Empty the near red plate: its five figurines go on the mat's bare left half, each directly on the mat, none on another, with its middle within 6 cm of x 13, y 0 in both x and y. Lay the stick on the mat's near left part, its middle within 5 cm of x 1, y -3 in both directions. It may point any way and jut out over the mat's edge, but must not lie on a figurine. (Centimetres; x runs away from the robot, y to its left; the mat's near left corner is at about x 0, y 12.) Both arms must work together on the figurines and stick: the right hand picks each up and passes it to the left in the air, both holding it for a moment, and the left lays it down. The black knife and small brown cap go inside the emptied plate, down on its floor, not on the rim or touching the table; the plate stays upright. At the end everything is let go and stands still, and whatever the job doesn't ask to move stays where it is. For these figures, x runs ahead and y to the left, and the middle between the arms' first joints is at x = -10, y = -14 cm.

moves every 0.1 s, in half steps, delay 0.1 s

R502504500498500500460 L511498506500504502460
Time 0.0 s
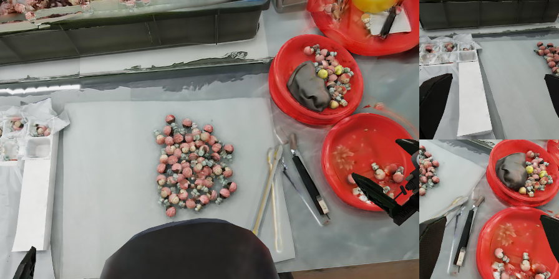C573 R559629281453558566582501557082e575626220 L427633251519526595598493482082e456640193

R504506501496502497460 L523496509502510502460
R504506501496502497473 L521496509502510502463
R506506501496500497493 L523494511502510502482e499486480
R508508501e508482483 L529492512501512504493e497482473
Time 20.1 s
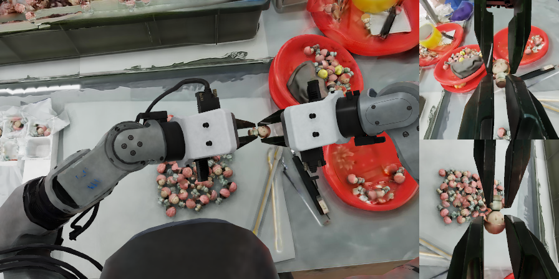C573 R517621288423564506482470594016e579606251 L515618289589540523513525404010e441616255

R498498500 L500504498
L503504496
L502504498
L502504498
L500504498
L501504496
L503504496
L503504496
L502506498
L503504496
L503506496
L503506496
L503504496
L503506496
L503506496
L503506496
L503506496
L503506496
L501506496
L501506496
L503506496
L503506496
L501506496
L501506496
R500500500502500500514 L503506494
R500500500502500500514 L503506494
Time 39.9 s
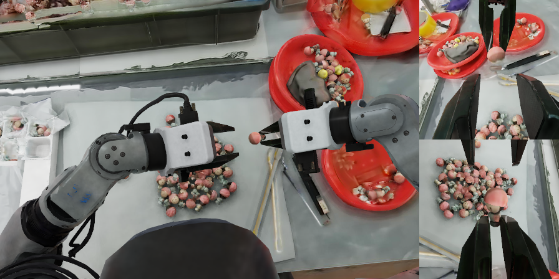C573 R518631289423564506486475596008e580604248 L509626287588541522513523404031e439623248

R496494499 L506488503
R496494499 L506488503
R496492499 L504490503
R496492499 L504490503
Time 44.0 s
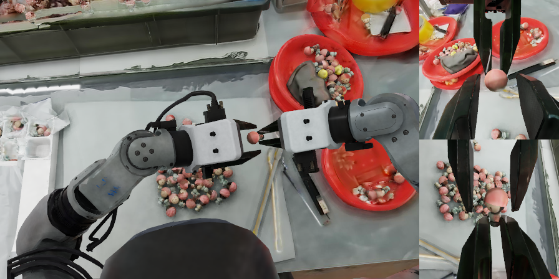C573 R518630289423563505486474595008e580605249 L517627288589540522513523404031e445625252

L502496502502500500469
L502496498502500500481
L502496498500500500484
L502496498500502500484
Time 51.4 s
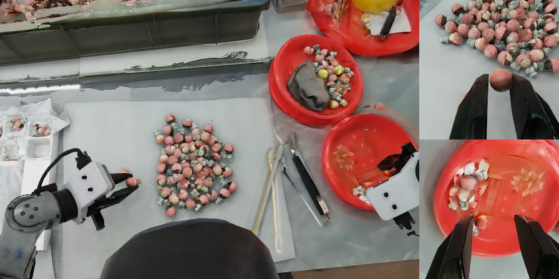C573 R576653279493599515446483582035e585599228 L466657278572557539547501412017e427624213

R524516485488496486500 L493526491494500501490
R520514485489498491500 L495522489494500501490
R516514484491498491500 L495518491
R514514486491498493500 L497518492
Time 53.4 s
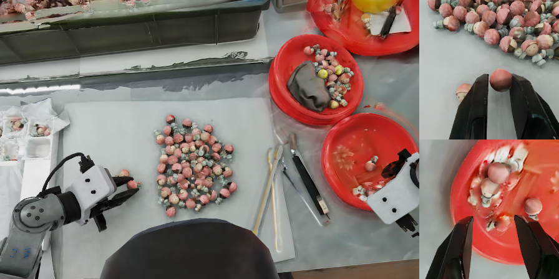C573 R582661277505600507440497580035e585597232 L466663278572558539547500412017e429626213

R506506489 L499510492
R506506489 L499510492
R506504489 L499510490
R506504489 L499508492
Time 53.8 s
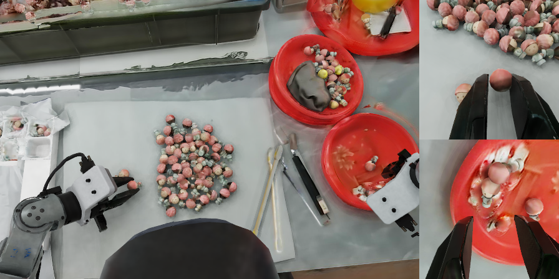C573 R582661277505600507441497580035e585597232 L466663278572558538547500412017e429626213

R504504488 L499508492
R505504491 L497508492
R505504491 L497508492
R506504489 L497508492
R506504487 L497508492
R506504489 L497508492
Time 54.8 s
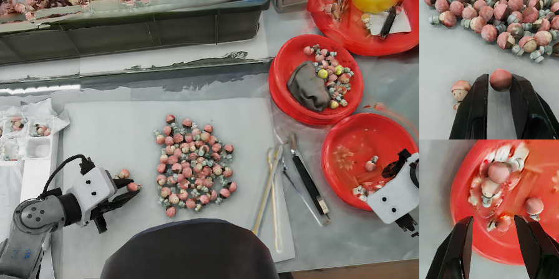C573 R582661277505600507441497581035e585597232 L465664277572559538547499412017e429626213

R504504488
R506504489
R506504489
R505504491
R505504491
R505504491
R503504490
R501504490
R503504490
R503506492496498499487
R501510492496498499487
R499512492496496499492
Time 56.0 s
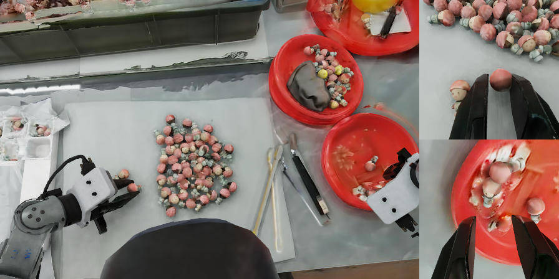C573 R582661277505600507441498580027e585597232 L466664276572559537547499412017e429626213

R501512492
R501514492
R501514492
R501514492496498499500
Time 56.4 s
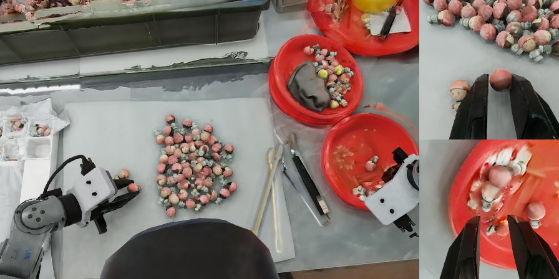C573 R581663277505600507439497579022e585598233 L466664276572559537547499412017e429626213

R503512490
R503512490
R501514490
R501514492
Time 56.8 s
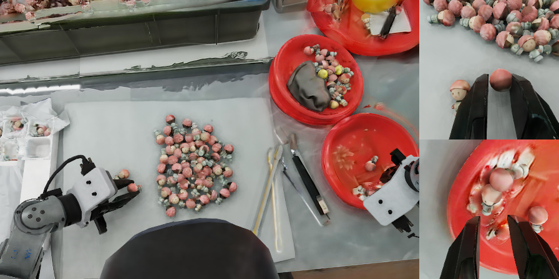C573 R581664277504600507439497579022e585598233 L466664276572559537547499412017e429626213

R503512492
R505510493
R503510490
R503510490
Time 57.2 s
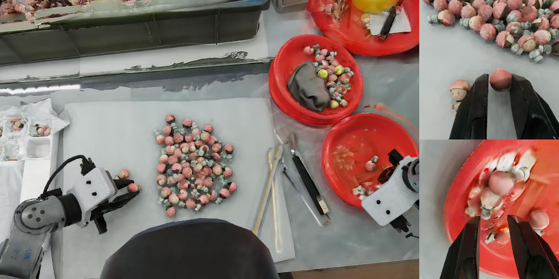C573 R581666277504600507438497579022e585599234 L466664276572559537547499412017e429626213

R503506492
R503504492
R503504492
R501504492
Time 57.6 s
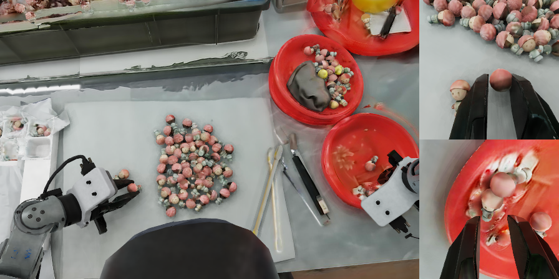C573 R581666277504600506439498579022e585600234 L466664276572559537547499412017e429626213

R501504492
R501504492
R503504492
R503504492
R503504492
R503502492
R503502494
R501502494
R501502492
R503504492
R503504492
R503504492
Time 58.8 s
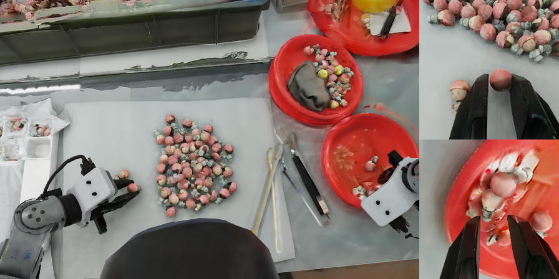C573 R581666277504600507439497579022e585600234 L466664276572559537547499412017e429626213

R503504490
R503504490
R503502492
R503502492
R503504492
R503504492
R503504490
R501502490
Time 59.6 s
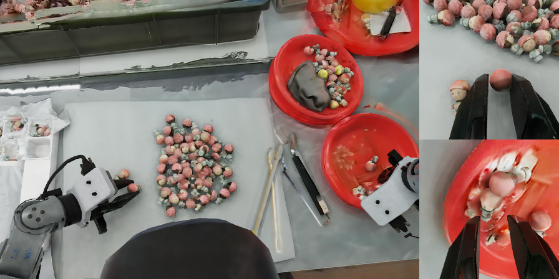C573 R581666277504600507439497579022e585600234 L466664276572559537547499412017e429626213

R501508494 L500500500500500500518
R498510500 L500500500500500500518
R498516500 L500500500500500500515
R499518496494500497500
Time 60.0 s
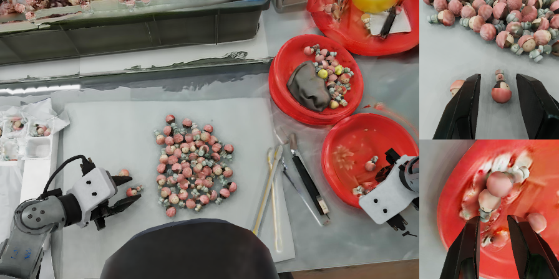C573 R580667278504600507438496578022e584600234 L466664276572559537547499412032e429626213

R503514492494500497500
R504510488494500497500
R506506489496502497477
R503504490496500497477
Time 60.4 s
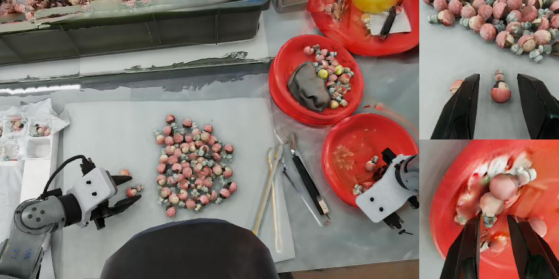C573 R580668279504600507438497578016e584602235 L466664276572559537547498412033e429626213

R503504490496500497490
R505504491496500497493
R505504491496500497493
R505504491496502499493
R503492492 L502488500
R499482492 L502478500
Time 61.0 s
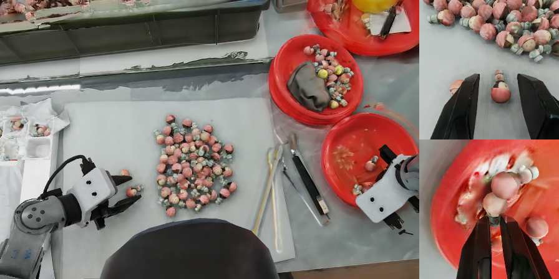C573 R581668279505600507438498579008e584601235 L466664276572559537547498412033e429626213

R484464496497508504493 L515460506504502499500
R467452504501514510493 L529446510506504497500
R450450512504522517493 L547444514509508495500
R440452514505524521493 L555448513511510495500
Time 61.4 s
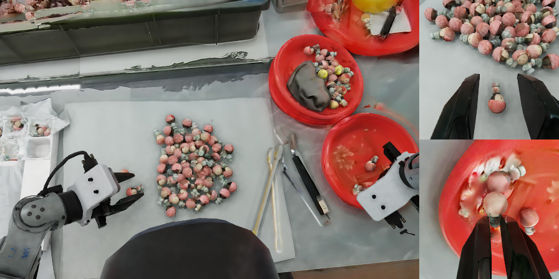C573 R578663278503600506443497582008e585599234 L469658277572559537545501411033e428625214

R433456515505526525493 L561454514509512493500
R434460511505526525493 L563458510507512493500
R434460509503524527493 L563458510507512495500
R434460511502522529493 L563460508507512495500
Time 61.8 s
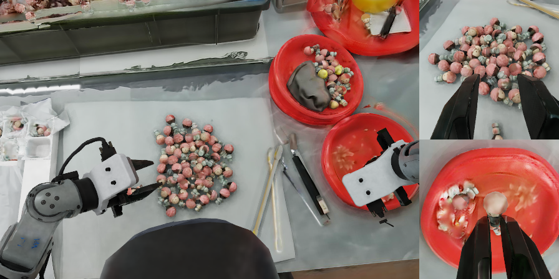C573 R567655282491599511457486589008e585599233 L478649280576554536539506408033e428625220

R434460511502518531493 L563460508509512495500
R434460509502516531493e499488508 L561462508509512495500
R432460509500512532493e498486512 L561462510507512495500
R432458511500510534493 L561462510507512495500
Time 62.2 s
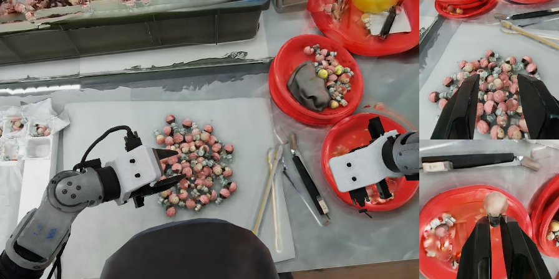C573 R556648285475596515471477593008e584599234 L489642283580550533532511406033e430627229

R432460511497508538493 L561462510507512495500
R434462508493504537493 L561462510506514497500
R435464506491502537493 L561460510508514497500
R437464506489500539493 L559462512506512497500e543502558
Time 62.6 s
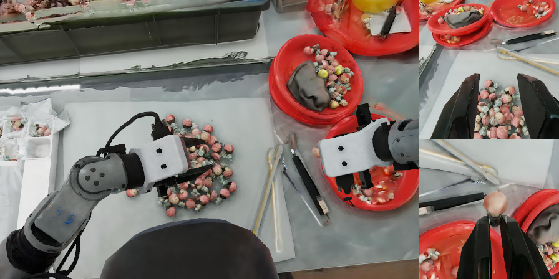C573 R544640288456588517479471594008e584599237 L500634285584546529525516404033e435627239

R437466506487500541493 L559464512506510497500e545500554
R437466506484498542493 L558462516508510497500
R439468504483496540493 L554464519510510499500
R441470504483496540493 L554464519508510497500
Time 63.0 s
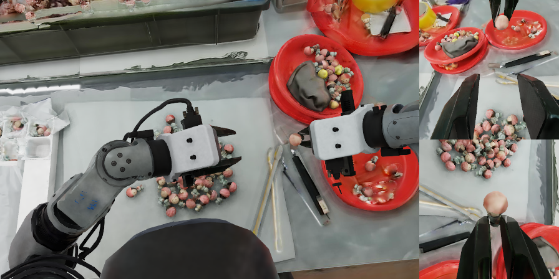C573 R533633290436576513485471595008e583600242 L511627286587542524517520404033e442627249

R456480500484496530493 L540472515506506499500
R470488498485498522493 L529478512506504499500
R486496496491498511493 L515488508
R493498495493498505493 L509492505
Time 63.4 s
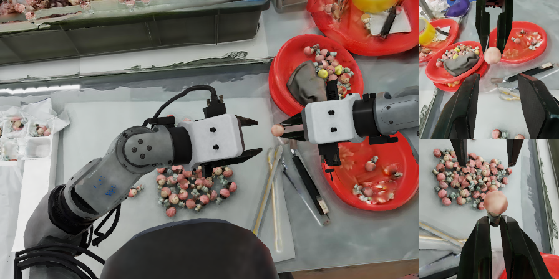C573 R525629291424564508489475596008e581602246 L517623288589541522513523404033e447624254

R497500496 L505492505
R499498496 L505490505
R499498496 L505490505
R499498496 L506490503
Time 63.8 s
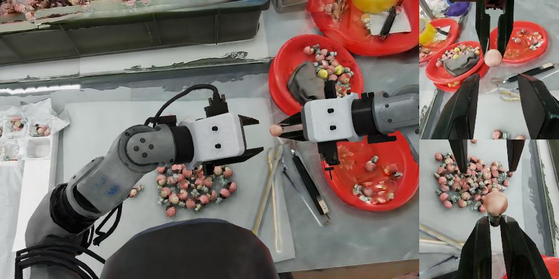C573 R525629291423564507489476597008e581603247 L518623288589541522513523404033e447624255

R499498496 L506490503
L506490503
L506490503
L504490503
L504490503
L504494503
L504494503
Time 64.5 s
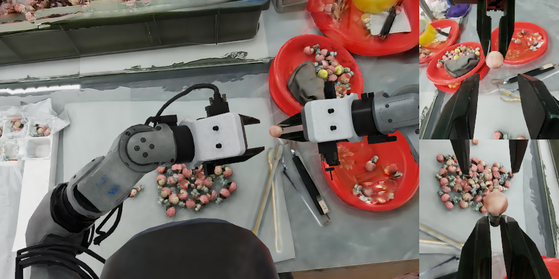C573 R525629291423563506488477597008e581603247 L518623288589541522513523404033e447624255

L504494503
L502494502
L502494502
L502494502
L502494502
L502494502
L502494502
L502496502
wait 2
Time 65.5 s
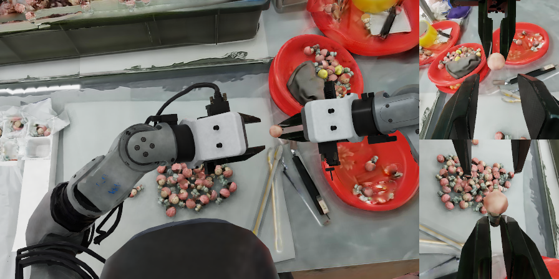C573 R525629291423563505488477597008e581603247 L518622289589540522513524404033e448624255

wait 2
L506500501
L510502501
L514504504
L514506504
L512506504
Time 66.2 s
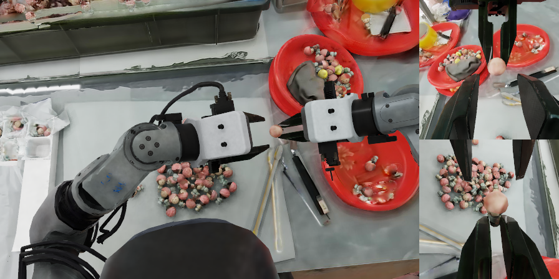C573 R525629291423563505488477597008e581603247 L520622289589540522513524404033e449624256

L510506503
L510506503
L510504503
L510504503
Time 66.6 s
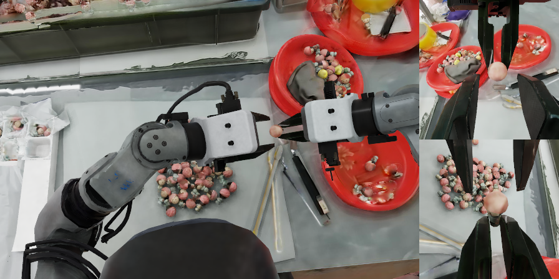C573 R525629291423563505488477597008e581603247 L522623290589540522513524404033e450624256

L510504503
L510506503
L510506503
L510506501
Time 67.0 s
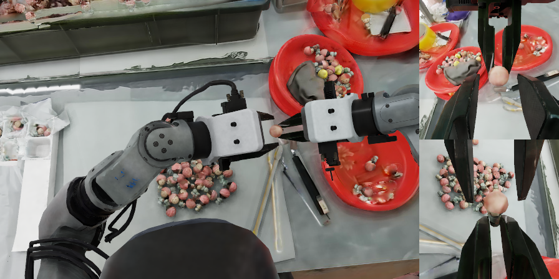C573 R525629291423563505488477597008e581603247 L523623290589540522513524404033e452624257

L508504501
L506504501
L506504501
L506502501
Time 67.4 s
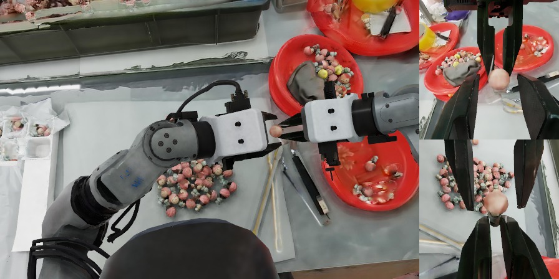C573 R525629291423563505488477597008e581603247 L524624291589540522513524404033e452624257

hold
hold
hold
L500500500500500500467
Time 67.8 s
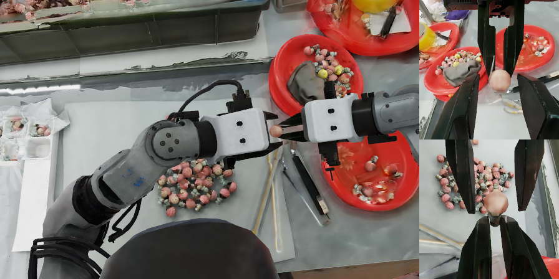C573 R525629291423563505488477597008e581603247 L525624291589540523513524404033e453624257

L500500500500500500467
L500500500500500500480
L500500498500500500484
L500500500500500500484
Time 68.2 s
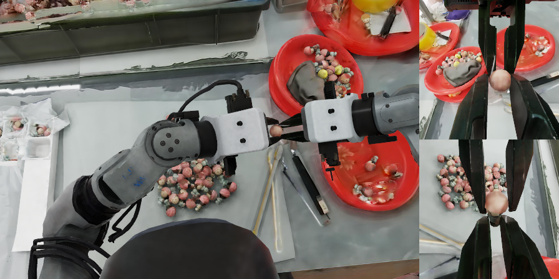C573 R525629291423563505488477597008e581603247 L525624291589540523514525404017e453624257

L500500498500500500484
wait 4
R500500502500500500515
R500500502500500500515
R500500500500500500511
hold
hold
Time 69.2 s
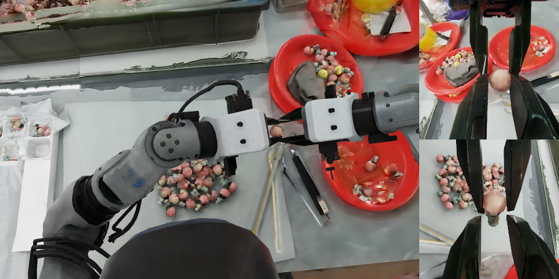C573 R525629291423563506488477597021e581603247 L525624291589540523514525404017e453624257

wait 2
R510500499 L496500499
R522498501502498498500 L490498499
R530500502506496497515 L484498496
R534502504511496495515 L478500495498498500490
R534506502511496495508 L477502491
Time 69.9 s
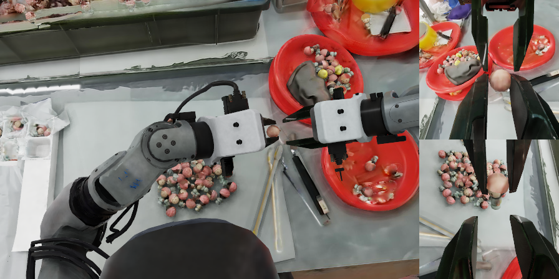C573 R528629291423564506487476596031e582603245 L523624291588540523514525404017e452625257

R524504501508496497500 L483500492498498502490
R520506501511496495500 L479504491498498502490
R520510501511494495500e503490490 L475506491496496501490
R522512501513494494500e503490490 L469508490496496501490
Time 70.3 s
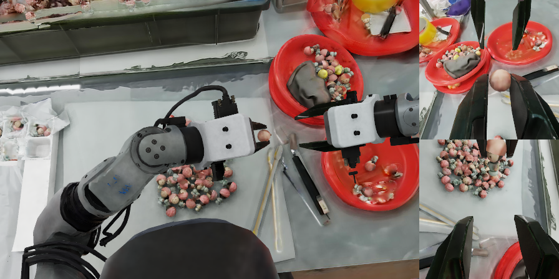C573 R533630291425565508485471595035e582603243 L520625289588541524515523404017e449625255

R522512501513494494500 L473508488496496501490
R518514500511494495500 L473510488
R518510502511494495500 L473512488496496501490
R520512501509496493500 L471512490496496501490
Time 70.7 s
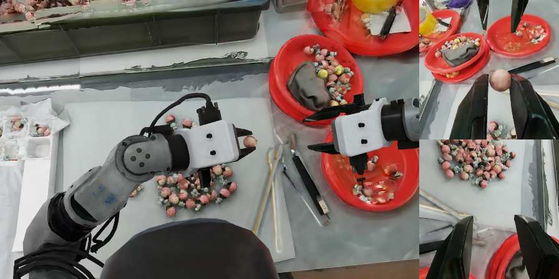C573 R536632291427567510481466592035e583602242 L515627287587543526518521404017e445627252

R520514499509496493500e503492492 L473512488496496499490
R516512498509496495500e503488494 L475512491496496501490
R516510500509496495500 L477510489496496501490
R516512498507496495500 L475510489496496501490
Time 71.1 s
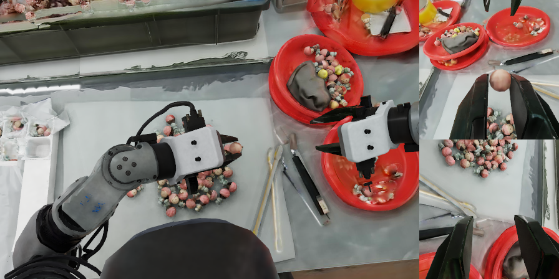C573 R540634291429569512478461589035e583602241 L510630286586544527521519404017e442628247

R520514499507496491500 L471516488496494501490
R520514499507496491500 L471516488496494501490
R516512500507496493500 L477510489
R516512500505496493500 L477510489498498500490
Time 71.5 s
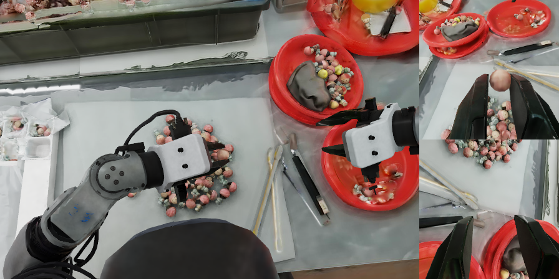C573 R543636291432572514474458587035e583602240 L505632284584546529524516404017e439629243

R518512498505496493500 L475512489496496499490
R520514499505496491500e501490496 L473514488496496501490
R520514499507496491500e501490496 L473512488496496501490
R516512498505496493500 L477510491
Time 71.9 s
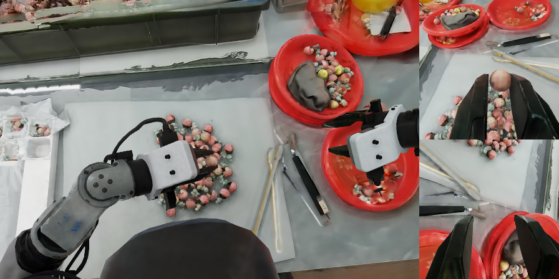C573 R546638292435574515470456585035e583602240 L501635282583547530527514405017e436629239

R517514496503496492500 L477510489498496502490
R519514496503496490500 L477512491498496502490
R521518497504496488500 L473514488496496501490
R521516497504496488500 L473514488496496501490
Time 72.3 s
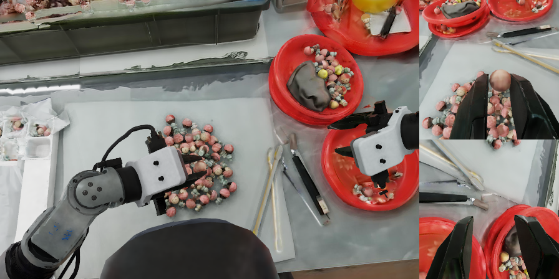C573 R549639291438577516466455583035e584601239 L497637280581549531529512405017e434629234

R516514498503498490500 L475512491
R516512498503498490500 L477510491498496502490
R518514498503498490500 L475512491498496502490
R520514499504496488500 L471514490496494501490
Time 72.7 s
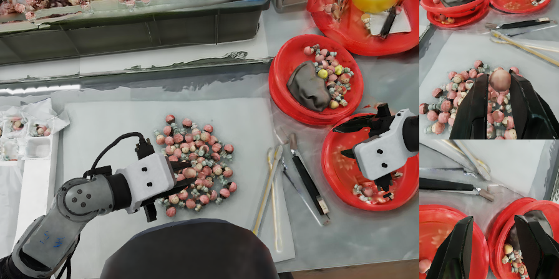C573 R552642291443580517462456581035e584601239 L492640278581550532532509406017e432629229

R522514499502496488500 L469516490496494501490
R518512498502496488500 L475512493
R518514498502496488500 L475512493498496502490
R519516496500496486500 L473514492497496504490
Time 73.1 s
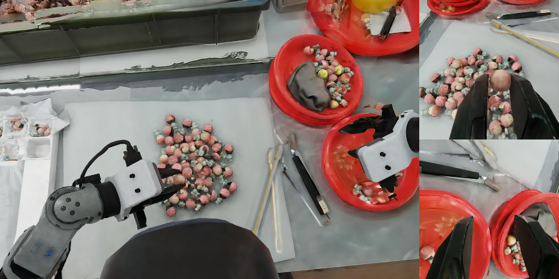C573 R555643292448583518457457579035e584601239 L488642276579551533534507406017e430628223

R521516497500496486500 L469516492496494503490
R521516497500494486500 L469516492496494503490
R518512498500496488500 L473514492498494502490
R518512498500496486500 L473514492498496502490
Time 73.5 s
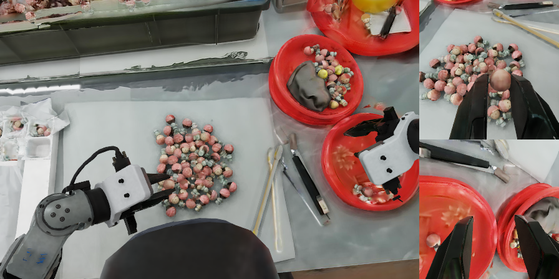C573 R559645291454587517452459578035e584601240 L484645275578553534537505407017e429627219

R518514498498494484500 L471516492497496504490e490480472
R520516499498494484500 L467518492496494503490e490478472
R523516497498494484500 L469518490496494503490
R521516495498496486500 L477512491496496499490
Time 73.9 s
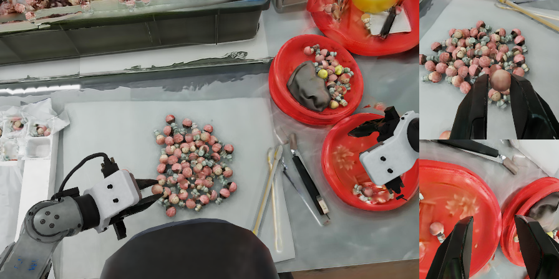C573 R562647292461590516447463576035e583601240 L479648273575555535540504409017e428625214

R521514497498494484500 L475512491496496501490
R521514497498494482500 L471516490496496503490
R523514497496494481500 L469518488496494503490
R523516497496494481500 L467520490496494503490
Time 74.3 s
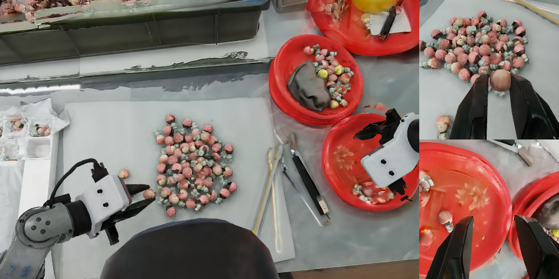C573 R565649291469594515441468575035e583601241 L475650271575556536543501410017e428624210

R519512496496494485500 L475514493
R523516495494494481500 L477516493
R527516495495492479500 L477522491497498504490
R529518496495492475500 L475526489496496503490
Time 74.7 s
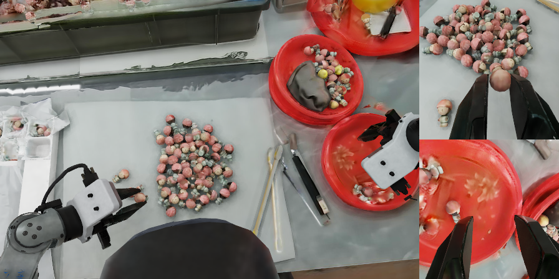C573 R568651292477596513436475573035e583600242 L471653270573557537545500411017e428623207

R527518493495492479500 L481522491
R525516495495492479500 L487522492
R525516495495492479500e497492510 L491522493
R525518495495492479500e497492510 L493524491496500501490
